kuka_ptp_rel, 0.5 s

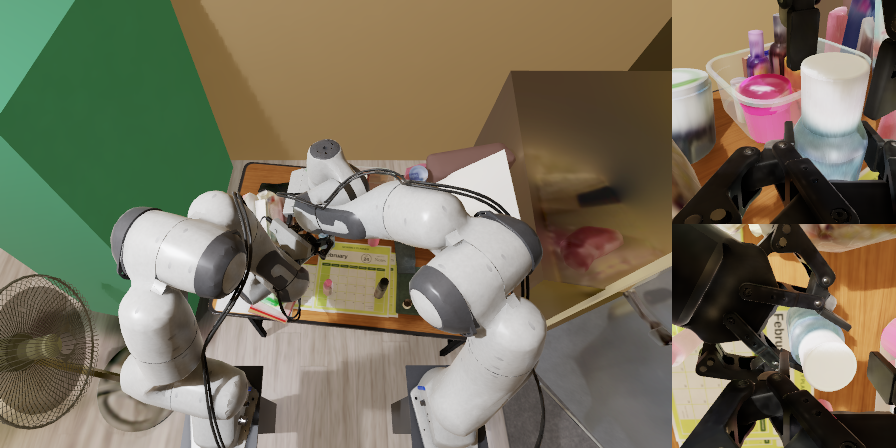R joints 37 13 -3 -121 2 134 131, 472 24 156, 0 1 -100, 99 -14 0, 62. L joints -13 18 -9 -152 -161 117 -2, 473 22 104, 72 -64 -27, -66 -75 0, 51. Camera -92 5 1207, 47 -1 -88, -1 -100 1

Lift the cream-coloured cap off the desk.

R: PTP_REL {A1 -0.63, A2 -7.22, A3 -0.52, A4 -2.63, A5 -1.00, A6 -4.57, A7 -0.16}
R: GRIP(44.5)
L: PTP_REL {A1 -0.09, A2 0.05, A3 0.00, A4 0.02, A5 -0.32, A6 -0.07, A7 0.02}
L: GRIP(79.5)
